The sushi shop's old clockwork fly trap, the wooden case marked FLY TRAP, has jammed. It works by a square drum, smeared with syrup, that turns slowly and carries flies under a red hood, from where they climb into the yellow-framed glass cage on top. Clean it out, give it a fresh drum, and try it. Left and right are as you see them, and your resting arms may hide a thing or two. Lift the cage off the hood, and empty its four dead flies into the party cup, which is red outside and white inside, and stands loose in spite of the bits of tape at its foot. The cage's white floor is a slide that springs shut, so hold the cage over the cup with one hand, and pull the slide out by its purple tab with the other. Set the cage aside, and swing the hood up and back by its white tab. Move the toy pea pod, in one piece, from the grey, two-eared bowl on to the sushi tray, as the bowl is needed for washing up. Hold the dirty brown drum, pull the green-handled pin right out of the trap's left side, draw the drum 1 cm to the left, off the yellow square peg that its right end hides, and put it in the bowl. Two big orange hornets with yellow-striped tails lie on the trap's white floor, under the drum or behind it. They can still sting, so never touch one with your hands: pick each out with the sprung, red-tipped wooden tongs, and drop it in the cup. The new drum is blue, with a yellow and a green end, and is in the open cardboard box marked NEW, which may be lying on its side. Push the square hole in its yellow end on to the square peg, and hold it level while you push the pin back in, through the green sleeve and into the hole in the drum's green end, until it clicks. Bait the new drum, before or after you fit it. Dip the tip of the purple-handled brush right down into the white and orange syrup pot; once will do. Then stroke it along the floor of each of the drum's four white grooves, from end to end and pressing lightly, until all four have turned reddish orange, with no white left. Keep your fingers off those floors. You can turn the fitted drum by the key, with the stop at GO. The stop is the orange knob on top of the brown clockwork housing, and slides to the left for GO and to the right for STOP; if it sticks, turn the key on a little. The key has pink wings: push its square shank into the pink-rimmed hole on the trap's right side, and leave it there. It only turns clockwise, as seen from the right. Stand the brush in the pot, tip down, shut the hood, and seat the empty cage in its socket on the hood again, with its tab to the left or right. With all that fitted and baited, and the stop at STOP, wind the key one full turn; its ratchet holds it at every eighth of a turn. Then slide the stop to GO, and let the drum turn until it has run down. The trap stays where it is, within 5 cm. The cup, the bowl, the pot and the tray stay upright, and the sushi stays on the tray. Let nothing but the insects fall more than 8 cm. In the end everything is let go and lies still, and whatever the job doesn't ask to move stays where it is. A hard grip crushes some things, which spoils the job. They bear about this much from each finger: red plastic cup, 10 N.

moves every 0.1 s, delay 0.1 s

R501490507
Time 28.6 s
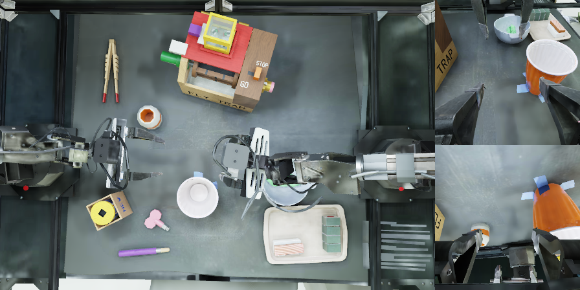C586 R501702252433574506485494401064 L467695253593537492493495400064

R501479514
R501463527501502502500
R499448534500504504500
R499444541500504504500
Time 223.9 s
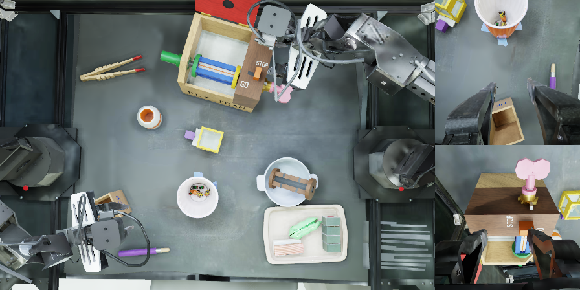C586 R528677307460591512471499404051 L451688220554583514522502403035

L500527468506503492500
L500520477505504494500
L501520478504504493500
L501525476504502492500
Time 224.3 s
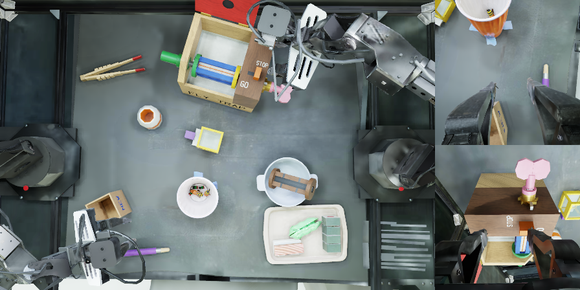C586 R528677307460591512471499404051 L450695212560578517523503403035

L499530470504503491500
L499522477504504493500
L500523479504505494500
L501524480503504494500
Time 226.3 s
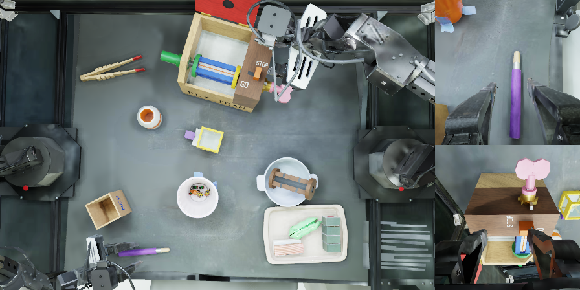C586 R528677307460591512471499404051 L450719193574565517520503402035

L501499496
L500499496
L500499497
hold
hold
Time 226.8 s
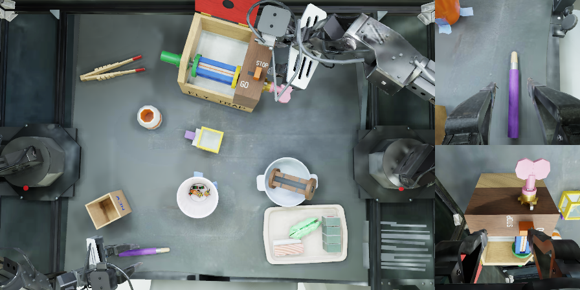C586 R528677307460591512471499404051 L450718192575565516518503402035

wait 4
L501503501
L502506500
L502506500
L502507501
L502507501
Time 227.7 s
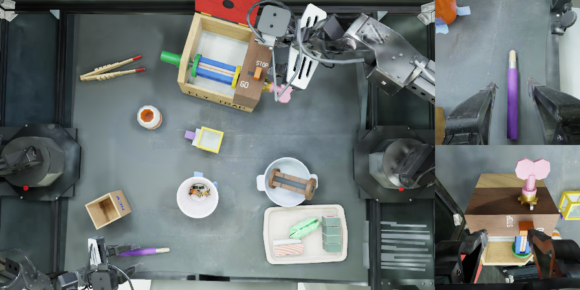C586 R528677307460591512471499404051 L450720192575564515517504401035

L502506501499499499500
L502507502
L503508503
L502507503
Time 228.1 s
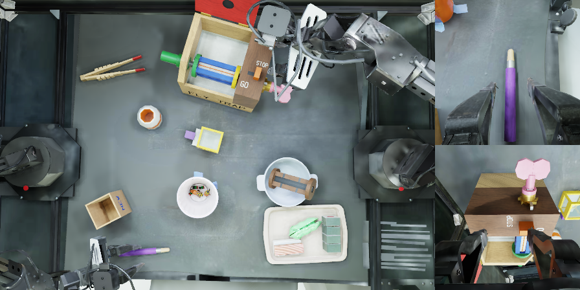C586 R528677307460591512471499404051 L450722191576564515517503401035

L501508503
L501509504
L501508505
L501508505
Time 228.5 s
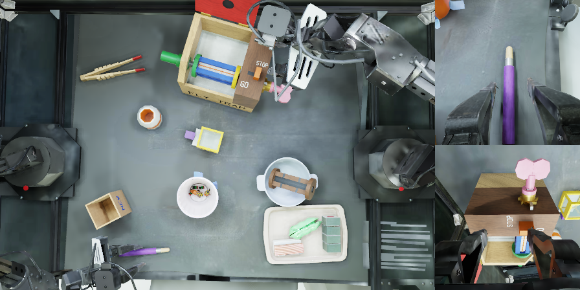C586 R528677307460591512471499404051 L451724191576564514517502401035

L501509505
L501508505
L501508506
L501509506
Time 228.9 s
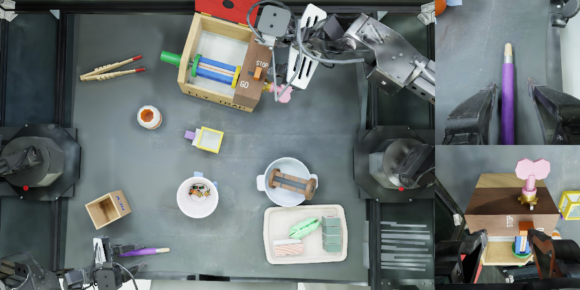C586 R528677307460591512471499404051 L451726190576564514516502401035

L501508506
L500508507
L500509507
L500508507
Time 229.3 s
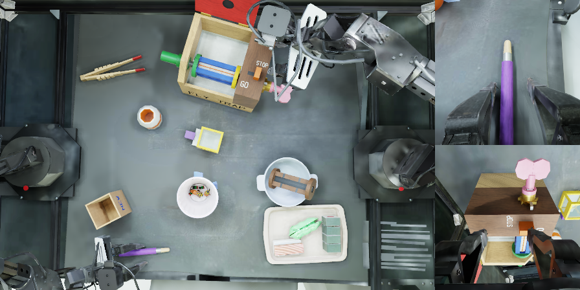C586 R528677307460591512471499404051 L451729190576564514517502401035

L500505507
L500500500500500500500
hold
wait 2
R500507501500501501500 L500500501500500500471
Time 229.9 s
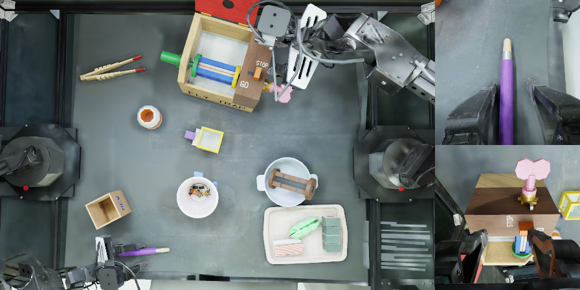C586 R528677307460591512471499404051 L451729190576564514516502401035

R500512501 L500500501500500500471
R501515501 L500500501500500500483
R501516501 L500501501500499500493
R501513501 L500500501500500500493
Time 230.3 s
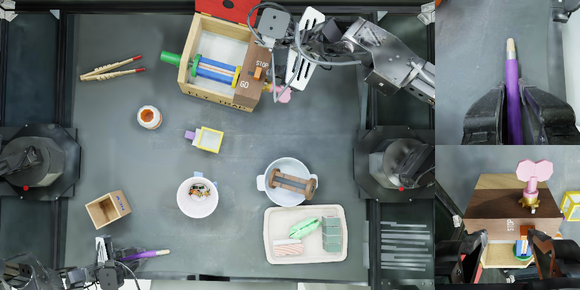C586 R528680307459590512470499405051 L451729190576564514516502401014

R501512500 L500500501500500500493
R501508500 L500488501
R501506500 L500475501
R496503502 L500462504500501501490
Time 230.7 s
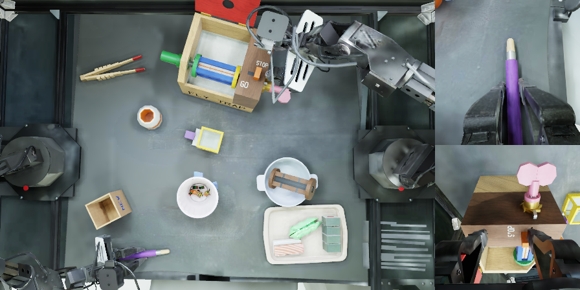C586 R528683307459590512470499405051 L451728190576564514516503401014

R491503503 L501456507501502502490
R490501503 L502464507500502502490
R487498504 L503470517504504506490
R484497503 L503472525507508510490
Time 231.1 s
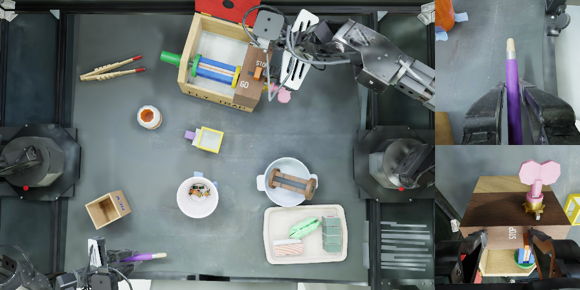C586 R526685309460591512469499405051 L450715193573567513510508401014

R486497502 L503479522505506508490
R484496501 L502480525505506508490
R482496502 L500479528508509511490
R485496501 L502475533509511513490
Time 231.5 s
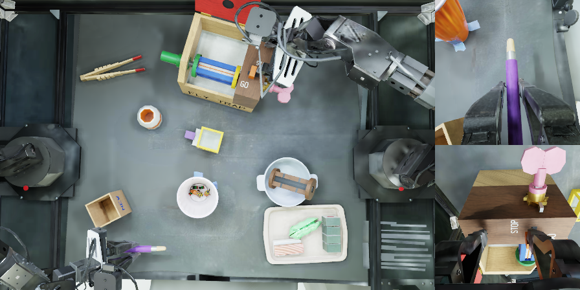C586 R522685310460591512469499405051 L451707201566574513496520402014

R491496499 L502476535509511513490
R491495499 L502477534508511513490
R491495499 L502477532508511513490
R498495496 L503477531508510513490
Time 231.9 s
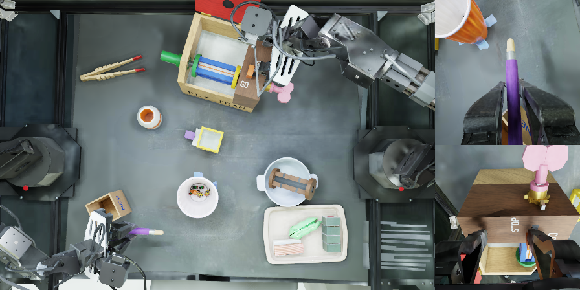C586 R522686310461591511470499405052 L450700214553583514476532408014

R505495495 L504477531508510513490
R508487494 L504478531508511513490
R510480494 L504479531508511512490
R507473496 L504481530509511512490
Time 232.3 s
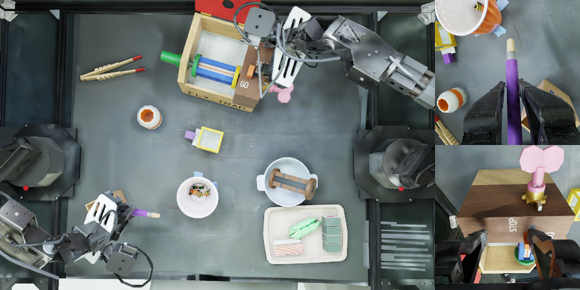C586 R523684309460591512470499405052 L450695225541589518458537417014

R505470498 L504482530509511512490
R501474501 L505484531509511512490
R500483501 L505485532509511512490
R499489502 L505488532510512513490
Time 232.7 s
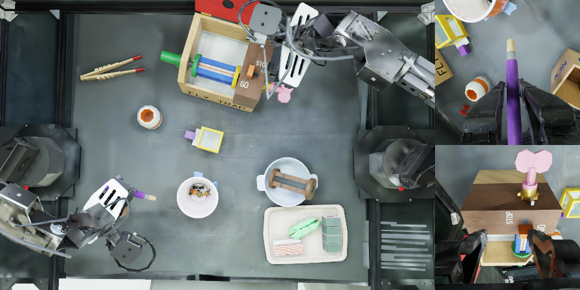C586 R525678308460591510471498404052 L450689238528593525436538433014

R499490502 L505490532510512513490
R499490502 L505491532510512512490
R500491502 L505492533510511512490
R500493502 L505494533511511512490
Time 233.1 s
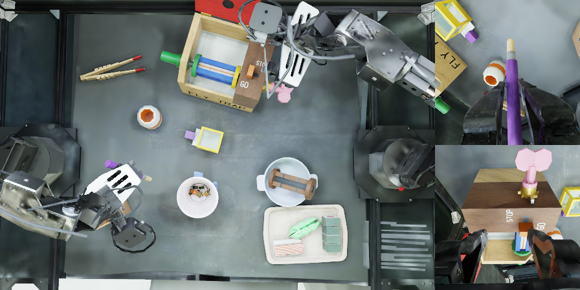C586 R525677308460591511471499404052 L451687248518593532422533447014

R500497501 L506495534511512512490
R499498500 L506496534511512512490
L506497535511512512490
L506498535511512512490
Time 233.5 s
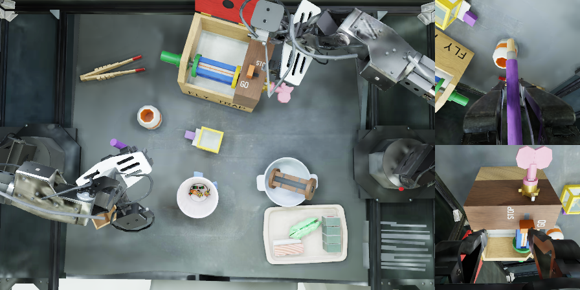C586 R525676308459591512470499405052 L451685261507590544408523468014

L506500535511512512490
L506501535512512512490
L505502535512512512490
L504505533511512512490
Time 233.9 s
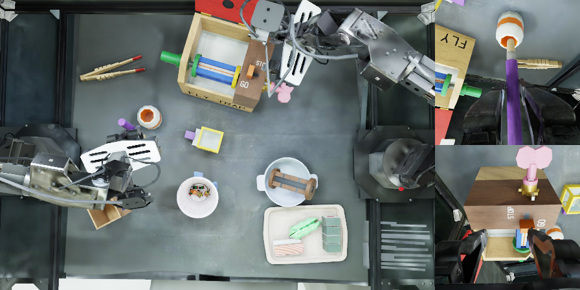C586 R525676308459590512470499405052 L452685273502583555402511486014

L503508529509510510490
L502508524508508509490
L501506515505505505490
L501508509503502503490
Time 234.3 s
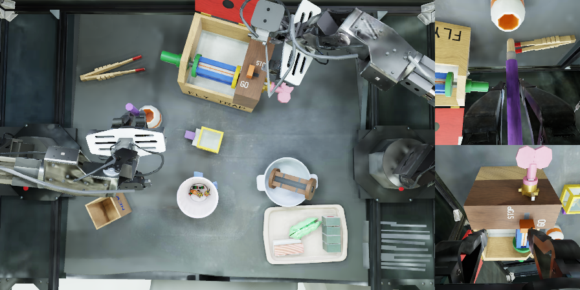C586 R525676308459590512470499405052 L453687280499578562400502497014

L501511505
L501512505501501502490
L501511505
L500511505
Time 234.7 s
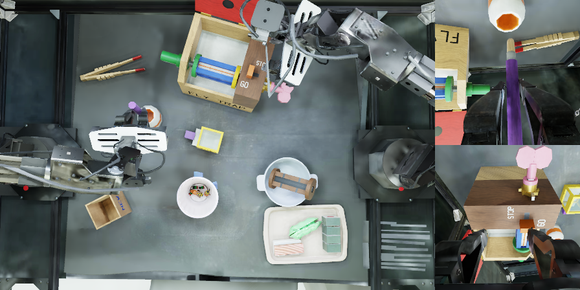C586 R525676308459590512470499405052 L453690282499577563400499500014

L500510504501501501490
L500510504
L500508504
L500506503
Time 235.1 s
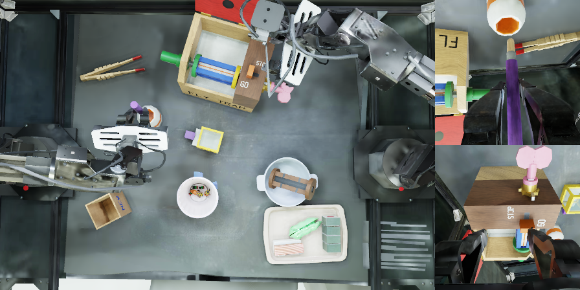C586 R525676308459590512470499405052 L453693282499577564400498501014

L500503503
L500502502
L500502501
L500502502
hold
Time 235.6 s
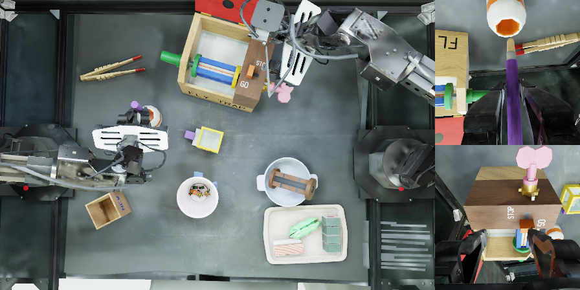C586 R525676308459590512470499405052 L453693283499577564400498501014

hold
hold
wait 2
L499502499501501499490
L499503498
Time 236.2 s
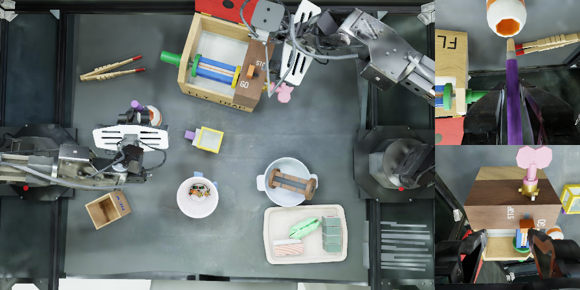C586 R525676308459590512470499405052 L453694283499577564400498500014

L500503496500503498490
L500503495500503497490
L500502495500504496490
L501502494500504496490
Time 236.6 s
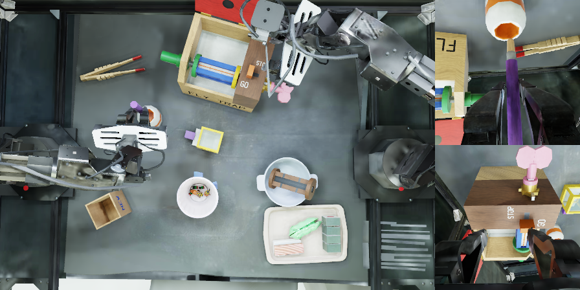C586 R525676308459590512470499405052 L452696283501576565400500502014

L500503495500503497490
L501505496500503498490
L501504497
L501504497
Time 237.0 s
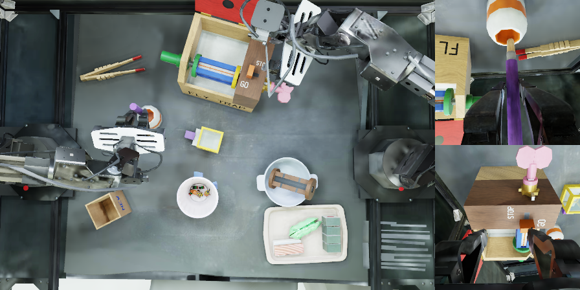C586 R525676308459590512470499405052 L452698282504576565400502504014

L500505497
L501505497
L501506497
L501508497
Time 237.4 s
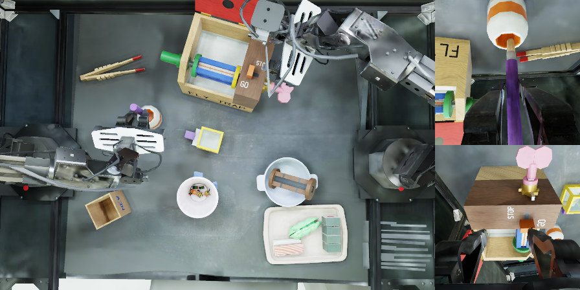C586 R525676308459590512470499405052 L452700282505576565400503504014

L501507497
L501508497
L501508497
L501507497
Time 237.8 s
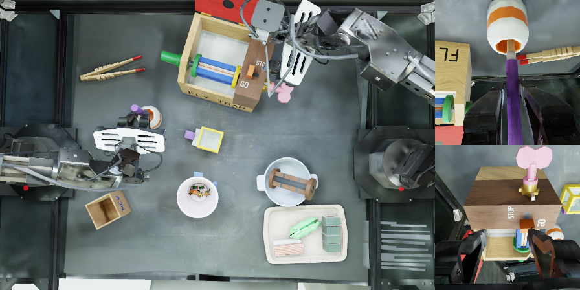C586 R525676308459590512470499405052 L452702282505576565400503504014

L500507497
L500507497
L501507497
L501507497
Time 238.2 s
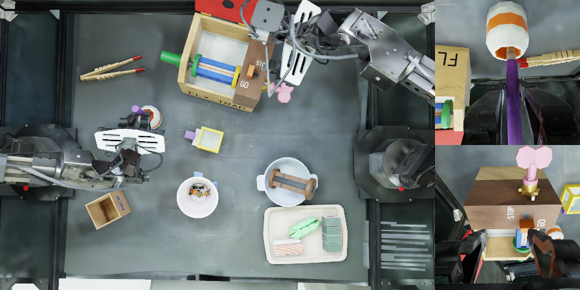C586 R525676308459590512470499405052 L452704282505576565400503504014

L501508497
L500507497
L501507497
L500508497
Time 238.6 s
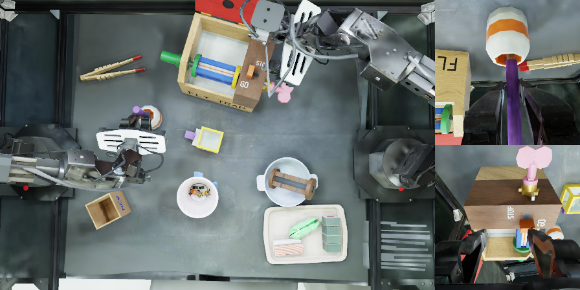C586 R525676308459590512470499405052 L452707282505576565400503504014

L501507497
L500507497
L500507497
L500507497
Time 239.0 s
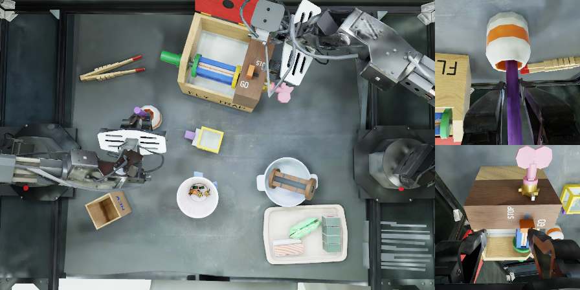C586 R525676308459590512470499405052 L452708282506576565400503505014

L500500500
L500500500500500500490
L500499499
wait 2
R513500496500500500513 L501486499
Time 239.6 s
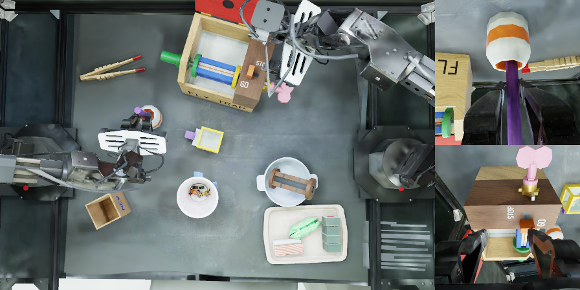C586 R525676308459590512470499405052 L452708282506575566400503506014

R526500493500500500513 L501473498
R536497487500500504508 L504464497
R538495484500501507500 L505462497
R534493483500502508500 L506466497
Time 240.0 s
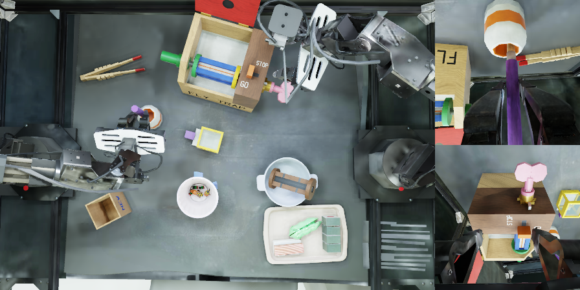C586 R532673305456589513471499404064 L452701282504575566400502505014

R529496481501502511500 L514466503499503498490
R527498481501501513500 L521465508499506498490
R523499483501502513500 L523466513499505498490
R520502485500502513500 L525469517499506498490
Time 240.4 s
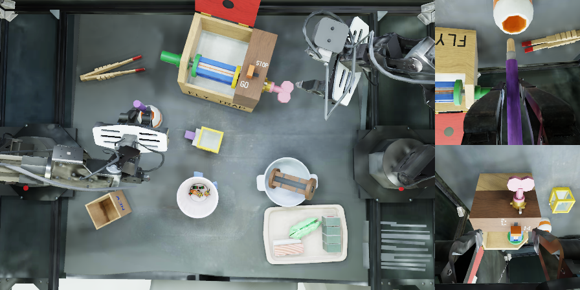C586 R542669299443581516471499404064 L456691284507576565400501509014

R517505486500502513500 L528471519499507498490
R517506487499502513500 L531472520499508498490
R511507492498502508500 L523480514500506498490
R509510493498502508500 L523480514500506498490
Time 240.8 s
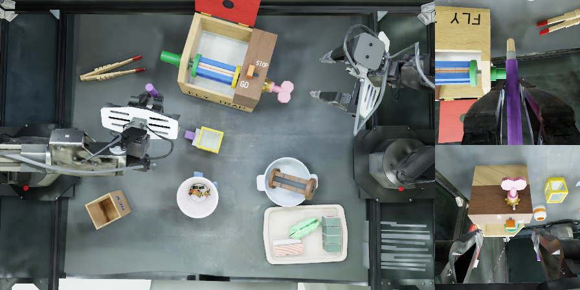C586 R548667294431570520470497405064 L464683290512576563401502517014

R508513491498501510500 L527478516499507498490
R511513491499502513500 L531473520499508498490
R508513495498502509500 L522480516499505498490
R505515495497502509500 L523479515499506498490
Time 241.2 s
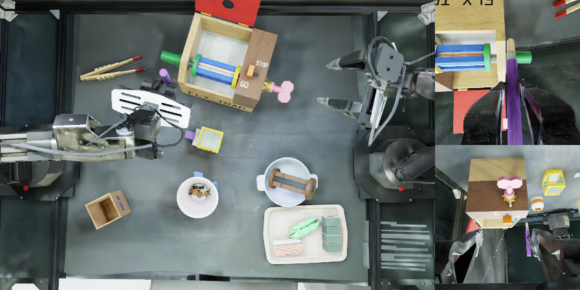C586 R552668291422558523470496405064 L473676297517577561403502525014

R504517494497501511500 L527476515500508498490
R505518495498502513500 L531472519500509498490
R504516497496502509500 L522479514500506498490
R502520497496502511500 L524480515499506497490
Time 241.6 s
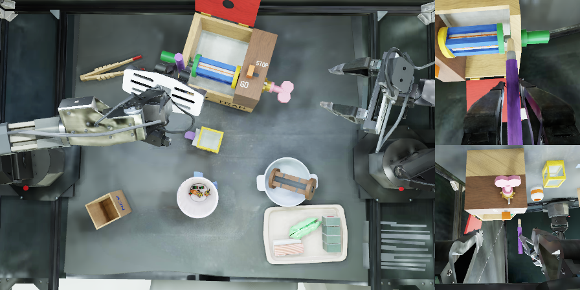C586 R554670290415546525470496405064 L481671303522578559406501533014

R500525496497501514500 L529479517499508498490
R500524497496502514500 L527480518499507498490
R498529499496503517500 L517496512500504497490
R495536499496502519500 L509512504500502497490
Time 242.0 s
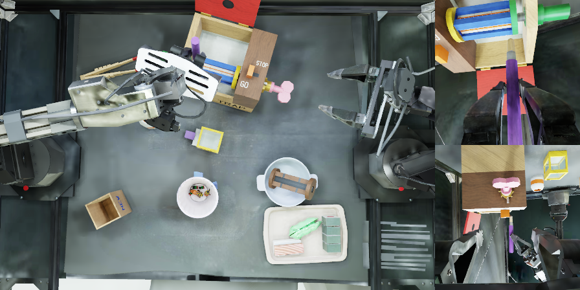C586 R553676289408531526472496404064 L489668308526578556408502540014

R493540501496503520500 L505511500
R492537503494503518500 L502505500
R493532502494503515500 L501498500
R495524499494502511500 L501497499
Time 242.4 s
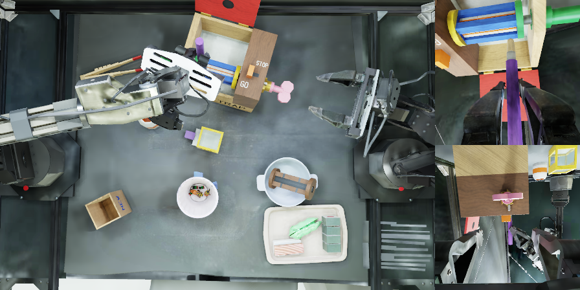C586 R551685291405513527472493404064 L490671308528578556409503541014

R496520498494501508500 L501497500
R496518497495501506500 L501498499
R497516496496500505500 L501498499
R497514494496500504500 L500498500
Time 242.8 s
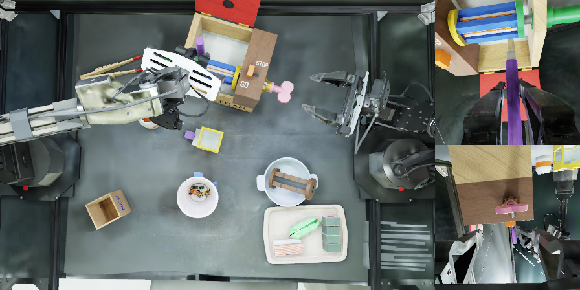C586 R549691293404504528471490405064 L490671308528578556409503541014

R498513494496500503500 L500497500
R497513494496499503500 L500498500
R498513494496499503500 L500498499
R498510495497499503500 L500498500
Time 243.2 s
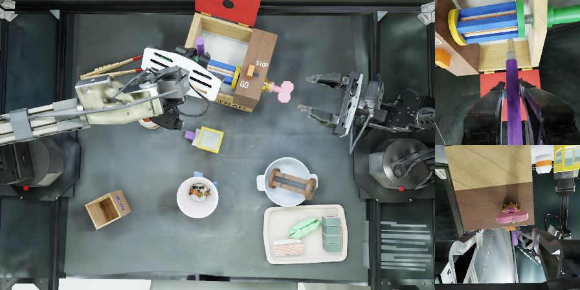C586 R548694293404500529471488405064 L490671308528578556409503541014

R499507495 L500498500
R500504495 L500498500
R501503494 L500498500
R501503494
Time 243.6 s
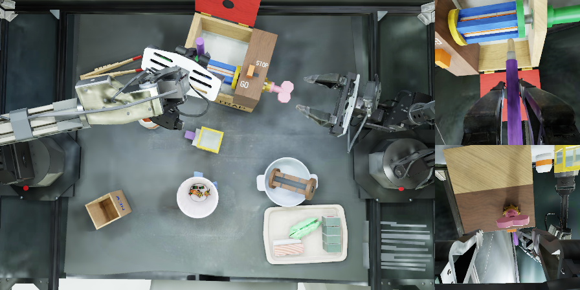C586 R547696293404498529472487405064 L490671308528578556409503541014

R501503493
R501503494
R501503494
R500503495
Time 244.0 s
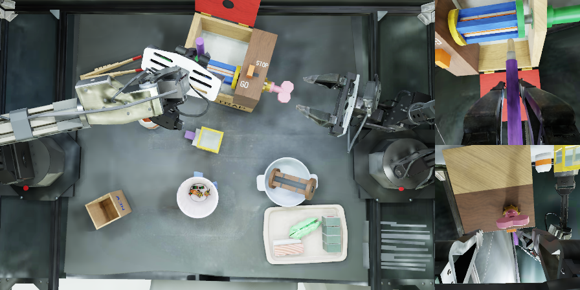C586 R547696293404498529472486405064 L490671308528578556409503541014

R500502496 L500498500
R501501497
hold
hold
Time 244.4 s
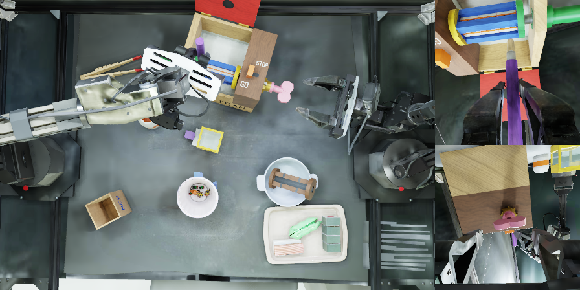C586 R547696292404499528473485405064 L490671308528578556409503541014

hold
hold
R492499503502501500500
R485500504504501499500
R481499502504499499500
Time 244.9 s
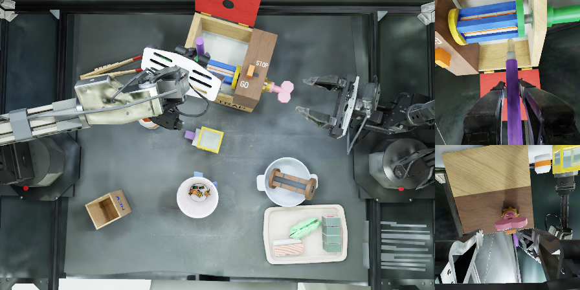C586 R546697292404499529471485405064 L490671308528578556409503541014

R486498504503499500500
R489497506503500500500
R490497506503501500500
R488497504504500500500
